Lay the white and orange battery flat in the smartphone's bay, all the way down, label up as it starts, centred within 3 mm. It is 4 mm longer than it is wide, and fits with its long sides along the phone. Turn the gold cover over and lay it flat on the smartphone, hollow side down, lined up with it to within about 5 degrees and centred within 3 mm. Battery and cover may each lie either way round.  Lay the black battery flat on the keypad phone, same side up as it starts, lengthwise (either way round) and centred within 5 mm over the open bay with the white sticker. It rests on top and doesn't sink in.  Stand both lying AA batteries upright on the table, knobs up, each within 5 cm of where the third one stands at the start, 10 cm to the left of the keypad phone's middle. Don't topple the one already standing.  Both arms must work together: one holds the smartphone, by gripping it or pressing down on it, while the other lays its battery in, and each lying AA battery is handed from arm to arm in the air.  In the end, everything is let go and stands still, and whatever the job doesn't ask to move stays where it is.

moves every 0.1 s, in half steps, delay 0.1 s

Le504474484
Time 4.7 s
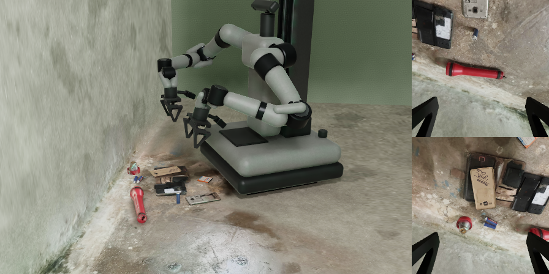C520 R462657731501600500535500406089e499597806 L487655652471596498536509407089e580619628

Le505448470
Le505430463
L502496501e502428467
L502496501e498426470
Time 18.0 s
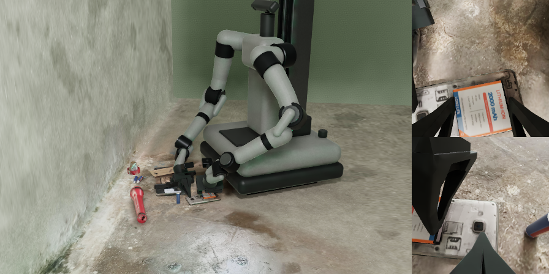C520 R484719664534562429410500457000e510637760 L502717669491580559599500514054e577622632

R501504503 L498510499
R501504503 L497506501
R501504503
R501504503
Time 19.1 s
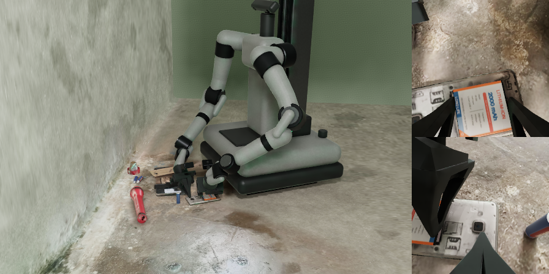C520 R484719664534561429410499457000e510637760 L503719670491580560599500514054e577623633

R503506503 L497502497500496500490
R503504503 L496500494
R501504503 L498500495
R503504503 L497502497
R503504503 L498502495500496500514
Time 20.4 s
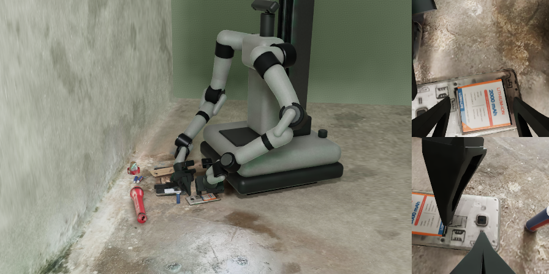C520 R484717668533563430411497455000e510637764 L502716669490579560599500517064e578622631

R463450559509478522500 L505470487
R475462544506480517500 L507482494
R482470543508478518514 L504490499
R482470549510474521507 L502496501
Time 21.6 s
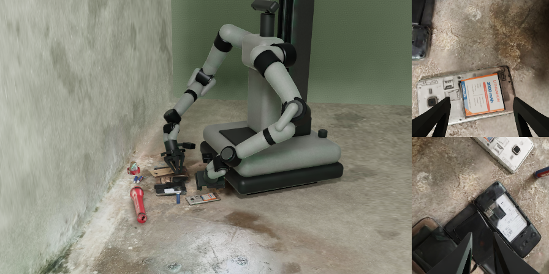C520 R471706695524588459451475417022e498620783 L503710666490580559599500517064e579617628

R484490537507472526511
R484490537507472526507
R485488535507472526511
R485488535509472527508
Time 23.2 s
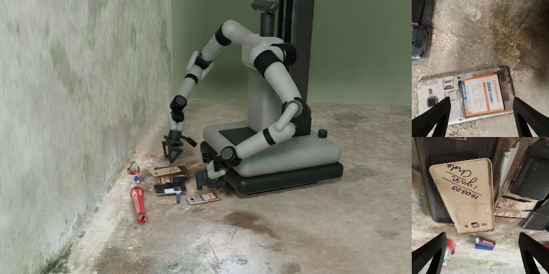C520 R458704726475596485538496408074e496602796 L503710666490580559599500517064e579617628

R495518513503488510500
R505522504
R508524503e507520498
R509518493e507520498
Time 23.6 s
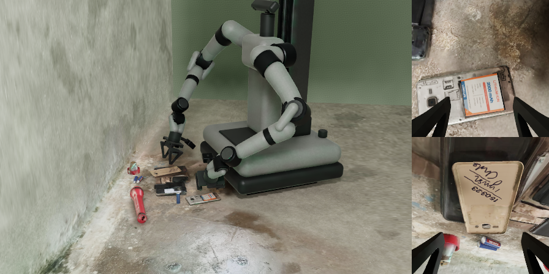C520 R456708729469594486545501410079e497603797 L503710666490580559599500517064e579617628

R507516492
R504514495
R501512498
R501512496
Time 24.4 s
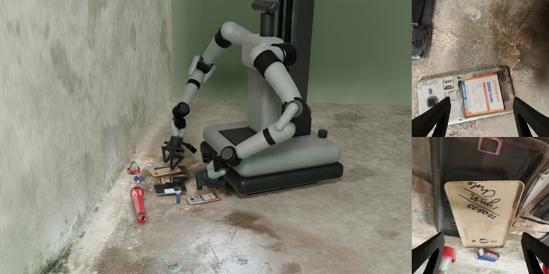C520 R457713729470594485545500411079e498607795 L503710666490580559599500517064e579617628

R499496496
R499496496
R499496496
R499498496
R499498496
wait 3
R501492498498502499500
R501486496498506495500
R503470491495516485500
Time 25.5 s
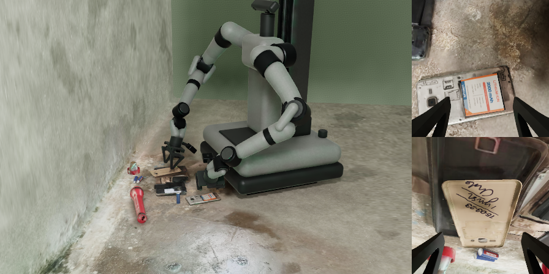C520 R458712728471594484544499410079e498607795 L503710666490580559599500517064e579617628

R499456491494522481500
R500458487495524479500
R506470483496526477500
R516488474494526475491
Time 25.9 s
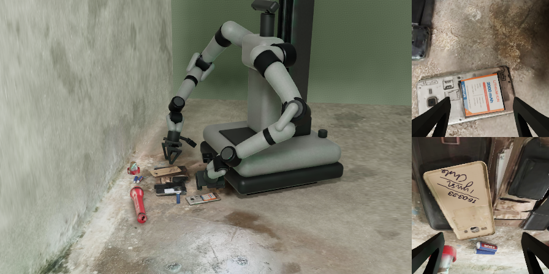C520 R458705724482597482529488405079e497605796 L503710666490580559599500517064e579617628

R518498468493526474491
R519504460493526474488
R522512468495526473494
R525514467495526473490
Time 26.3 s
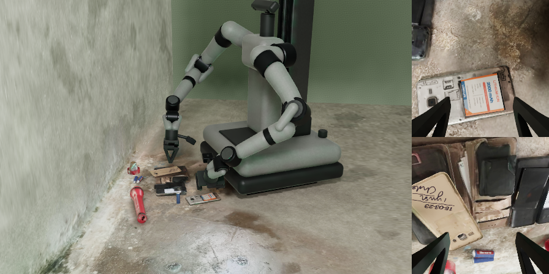C520 R461703717496597478508478403065e496607793 L503710666490580559599500517064e579617628

R521512465493528474494
R519512465493528474490
R521514465495526473494
R523512466495526473490
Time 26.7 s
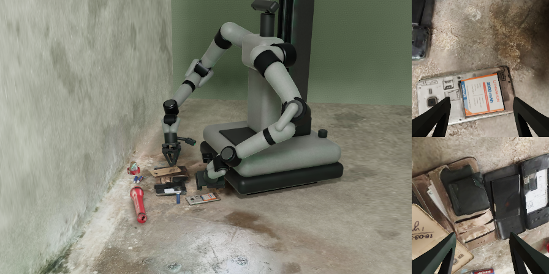C520 R464704709509595471485473405052e496612790 L503710666490580559599500517064e579617628

R524510464493526472494
R523512466493528472490
R523514466495528473494
R526512465493526472490
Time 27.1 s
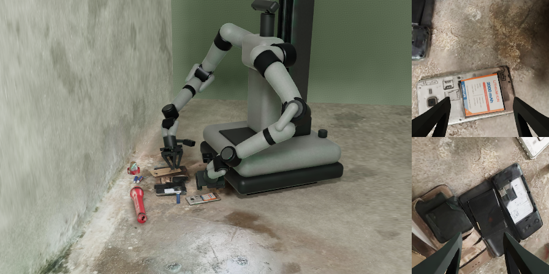C520 R467705701519591463463472412040e497617786 L503710666490580559599500517064e579617628

R524510464493526472494
R523512466494526470490
R524512464494526470494
R526512463493526472490
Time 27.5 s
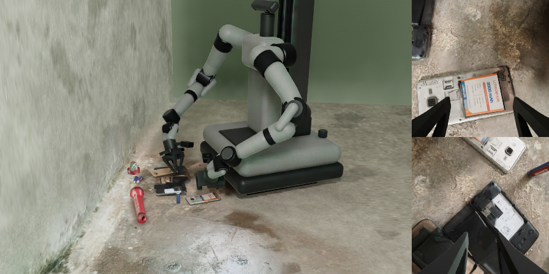C520 R470705694527585454444474421029e499621783 L503710666490580559599500517064e579617628

R526510463493526472494
R526510463493526472490 L499502504
R524510464493526472493 L500504506
R525510462491526471491 L499510515
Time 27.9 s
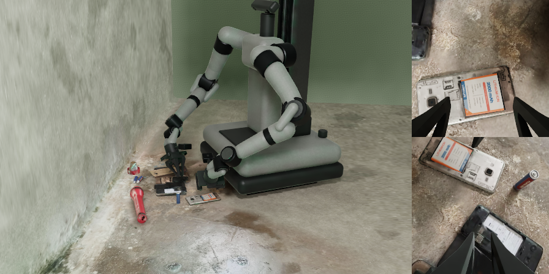C520 R474706684532575442425483436014e503627779 L503710666490580559599500517064e579617628

R525512462492526469500 L497514520
R523514460493526472491 L494516528
R525514456492524476494 L493518530499498502500
R528518453495514483500 L498520523
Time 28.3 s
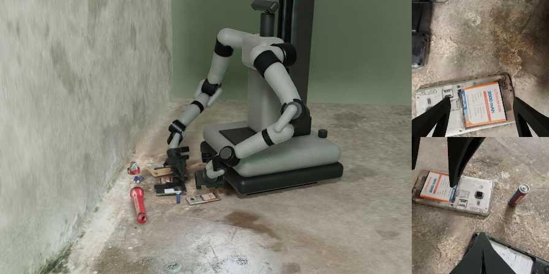C520 R477707676534566432413495451000e506632775 L502712670490580559599500516064e578619629

R528524457499506491500 L498518516
R523522461e517520466 L498514510
R520518469499502497500e517518472 L498514506
R516514485 L499510504
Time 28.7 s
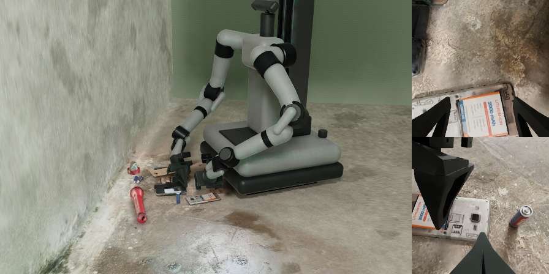C520 R481710669534562429410498456000e509636769 L502714672490580559599501516064e578621631

R514518492 L499512502
R508522496 L499512502
R509520493 L499512502
R510514491 L499510502
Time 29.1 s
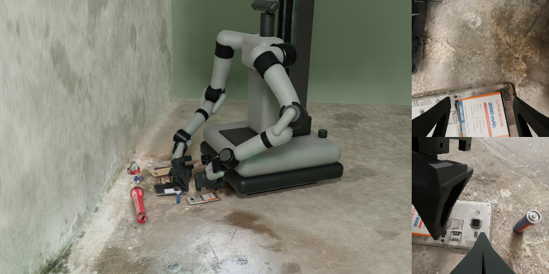C520 R482713666534562429410500457000e510637765 L502715673490580559599500517064e578622631

R509514493 L499510502
R508516495 L499512502
R508518495 L497510501
R508512496 L497508501
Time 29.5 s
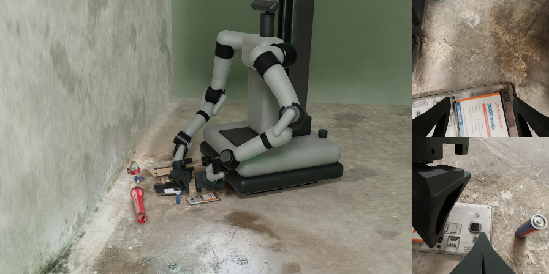C520 R483715664534562429410499457000e510638763 L502716673490580559599500517064e577622632

R506506500 L497504501
R504502501 L498504499
R504504501 L497504501
R504504501 L497504501
R504504501
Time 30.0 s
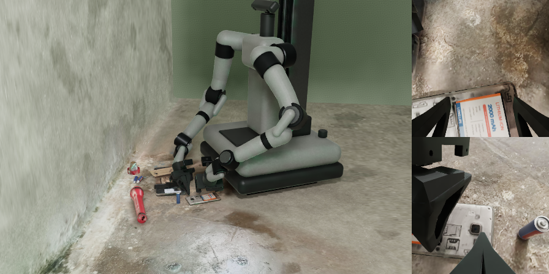C520 R483716664534562429410500457000e511638762 L502717673490580559599500517064e577623632

R504504501
hold
hold
hold
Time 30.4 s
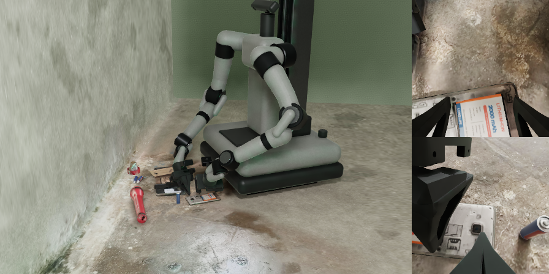C520 R484716664534562429410500457000e511638762 L502717673490580559599500517064e577623632

hold
R500504500 L500502500
R500508500 L500502500
R500512500 L501504498
R501514498 L499506497
R501508498 L499504497
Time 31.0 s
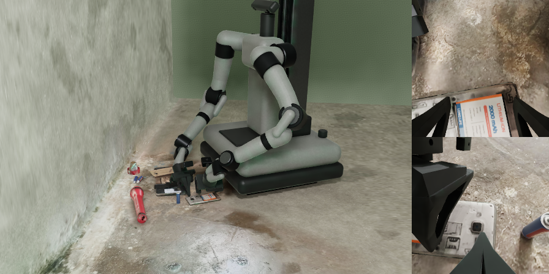C520 R484718664534562429410500456000e511638760 L502718673489580559599500517064e577623633

R503504499 L500504500
R500504500 L499504502
R499506502 L498506499
R501508504 L498504499
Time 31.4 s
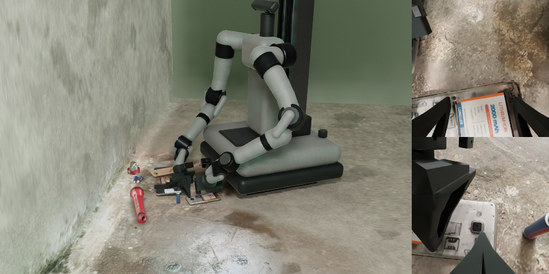C520 R484719664534562429410500456000e511638759 L501719673489580559599501517064e577624633

R501508504 L499502497
R501506504 L499500497
R501506504 L495500496
R501506504 L495500496
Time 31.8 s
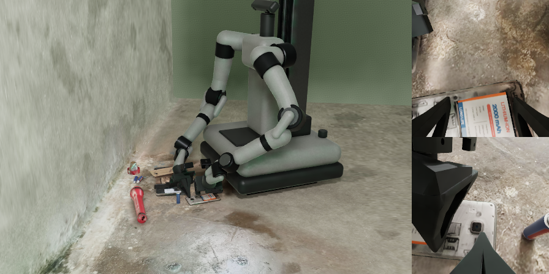C520 R484719664534561429410499456000e511638759 L501719672489580559598501518064e576624633

R501506504 L497500497
R501506504 L497498497
R501506504 L497498497
R501504504 L499498497
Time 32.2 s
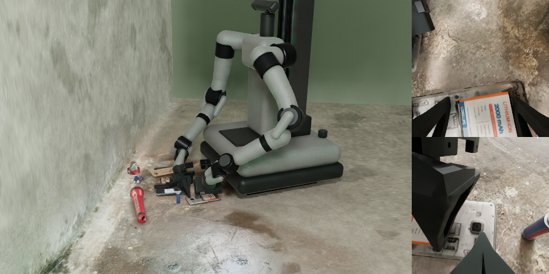C520 R484719664534561429410499456000e511638759 L500720672489580559598501518064e576625634

R501506504
R501506504
R501506504
R501506504
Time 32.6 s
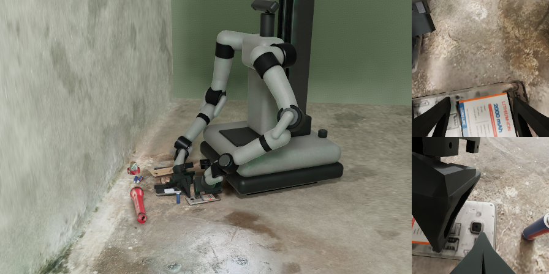C520 R484719664534561429410499456000e511638759 L500719672489580559598501518064e576625634

R501504504
R502506505
R502506505
R499496508 L501492498
R498488512 L503484497
R486468533505490508500 L509468486
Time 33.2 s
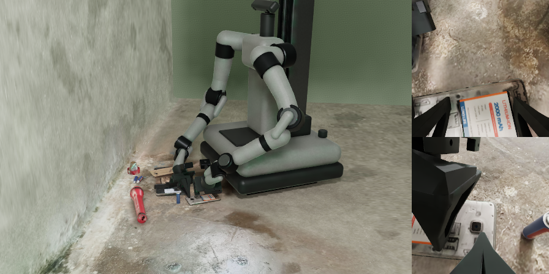C520 R483719664534562429410499457000e511638760 L500719672489580559599501517064e576624633

R479454552507480515500 L513454475
R467448562508476520500 L515462471
R461452565509476522500 L513476477
R477464551508480518500 L508486490
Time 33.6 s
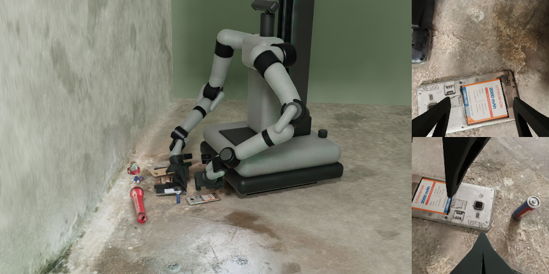C520 R479711673534568435415491447000e507634770 L502712667489580559599501517064e578619629

R485472546508478520514 L503492497
R484474550511472523507 L500494500
R480482554511468528510 L499496502
R478486549511468529500
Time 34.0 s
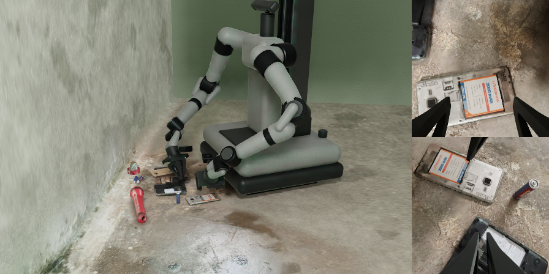C520 R475707683532576444426483435007e503628777 L503711666490580559599501517064e579617628

R486492544511468528511
R490492543512468526508
R486490544511470528512
R483490545511470528508
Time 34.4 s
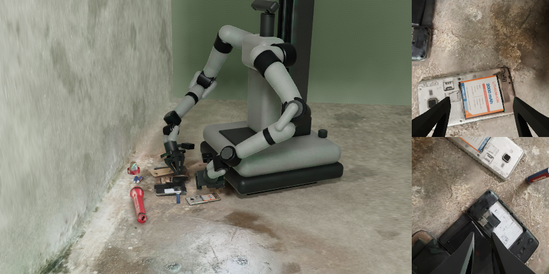C520 R471706691527585456445476420019e500623781 L503710667490580559599500517064e579617628

R484492543509470527511
R484492543509470527508
R483490541509470529512
R483490541509470529508
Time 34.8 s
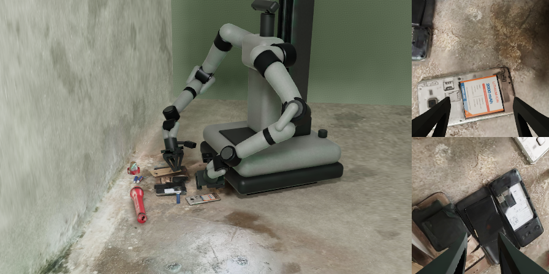C520 R468706700518593467468474409032e498617785 L503710667490580559599500517064e579617628

R483490541509470529511
R482492543511470528508
R484492543511470528512
R483490541509470527508
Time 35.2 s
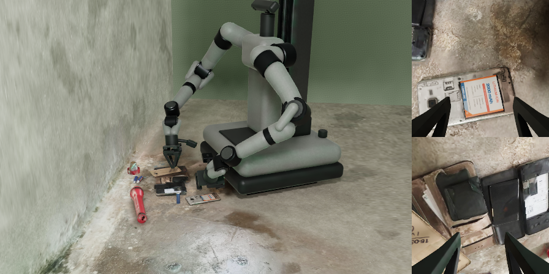C520 R464705709505597476492476403046e496612789 L503710667490580559599500517064e579617628

R485490541509470527511
R483490541509472527508e505480527
R486490539509472527512e507480528
R489494541509472527508
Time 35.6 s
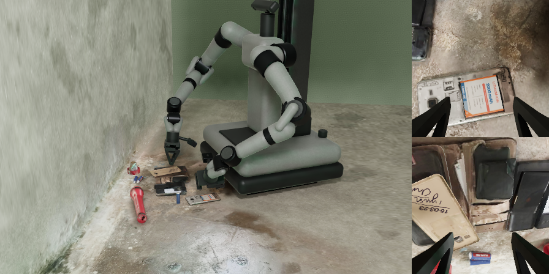C520 R460704716490598482516483403060e496608793 L503710667490580559599500517064e579617628

R490496545509470527511
R489494543509470527508
R484498537508474524510
R486504531507478522507
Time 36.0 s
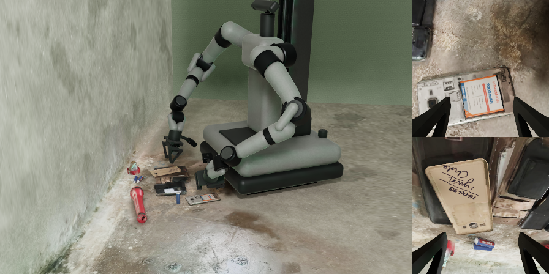C520 R458704725475596484537494407074e498605797 L503710667490580559599500517064e579617628

R496518518505488510500
R502522505
R502522501
R505518498500498500500
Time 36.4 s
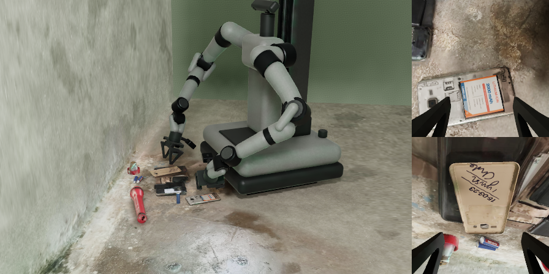C520 R456707729470594485544500410079e498605798 L503710667490580559599500517064e579617628

R503514497
R501514496
R503516497
R501516498
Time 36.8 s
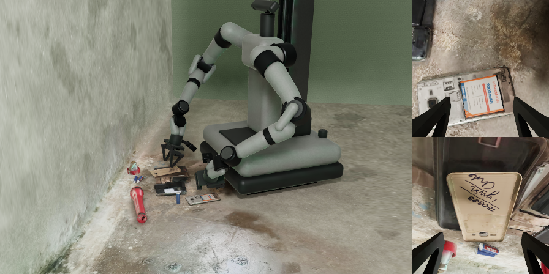C520 R457711729470594485545501411079e499607797 L503710667490580559599500517064e579617628

R499508497
R497502497
R497498497
R497498497
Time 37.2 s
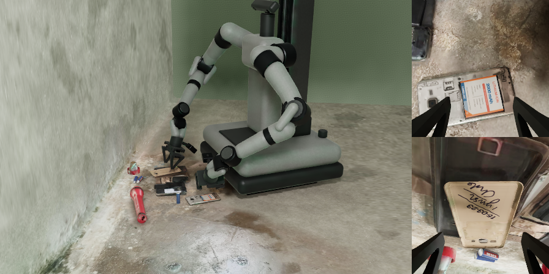C520 R457713729470594485545500411079e499608796 L503710667490580559599500517064e579617628

R497498497
hold
R497512497497500501500 L501498498
R495524496 L501494498
R499532496 L498486495
R505532493 L496478494
R502520494 L495470490
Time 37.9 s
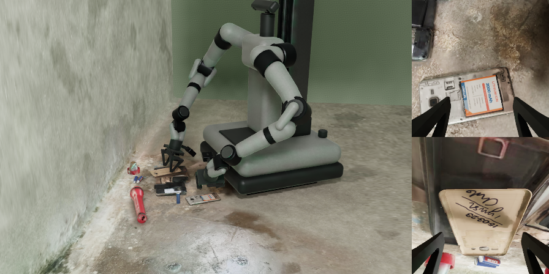C520 R456717728470594485545500411079e499611794 L502708666489580559598500517064e579615627

R501512496 L493466489
R499504497 L493468491501500504500
L491468495504500508500
R499500497499500502478 L488472498507500511500
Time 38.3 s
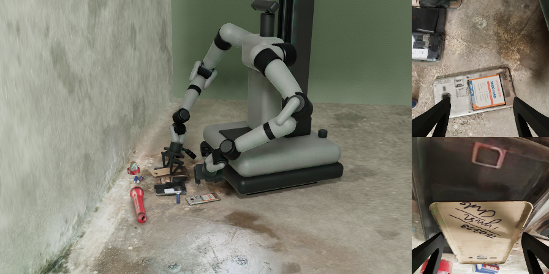C520 R457719728470594484545500411079e500613793 L501702665488579560598502518064e580611625

R498500499499500502478 L483472500507500515500
R500502500500500500488 L482474504508500518500
R502500501500500500490 L485476507508500518500
R502500501500500500490 L485478507509500516505
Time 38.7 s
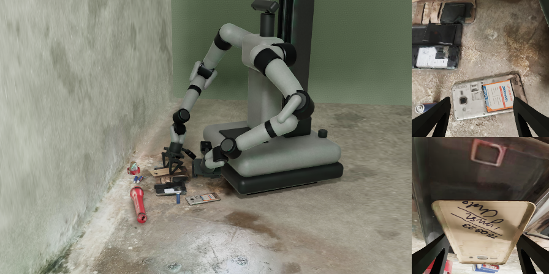C520 R456719728469594484545500411068e500613793 L497696665479575563598512518064e581610624

R500500500500500500490 L485476507509500516505
R502492501 L483476506508500518505
R502482501 L483478505508500518500
R501454498 L485478507511500517500
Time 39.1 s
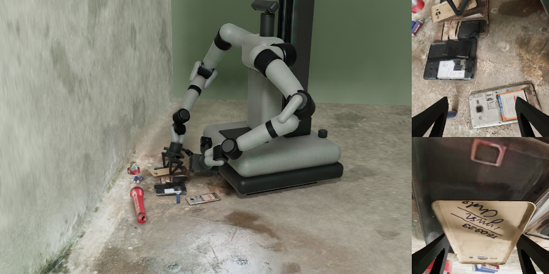C520 R456719728469594484545499411068e499612793 L493691666470568568595523518069e581610624

R496432501 L483478506511500517500
R493428495495502492490 L482480504509498516500
R497442490489506483490 L480478508510498519500
R504454482483508477490 L481476510510500519506
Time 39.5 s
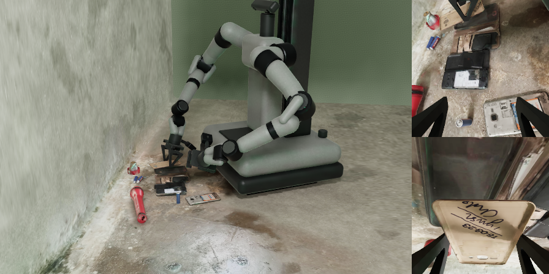C520 R457708726473594481544494410068e498606796 L489685667463559571592534520069e582611624

R502454471478508473490 L482480508511500517506
R501454468478510473490 L480478508509500516505
R500456470478510473490 L480478508510498519500
R503460474479510471490 L480476508510498519500
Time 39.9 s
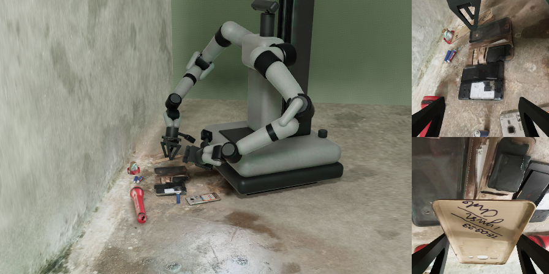C520 R459700720490594468534473410068e497603797 L486680668456550575587543522075e581613626

R503460474479510471490 L483480506511500517500
R502458467479510471490 L482480508508500518500
R502456465478510473490 L480478508508498518500
R503458467478510473490 L482478508510500519505
